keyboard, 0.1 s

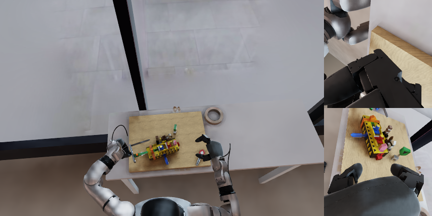R 149 1025 355, -75 60 27, -1 -43 90, 54, tips -14 43 129, -15 106 126, -47 34 57. L -199 1075 335, 65 70 -31, -21 55 81, 15, tips 23 66 119, 27 89 124, 51 33 44. Camera 1173, -2 87 49, 100 2 0

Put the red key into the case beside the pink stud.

R> z6 L> a2 f6 s1 x15
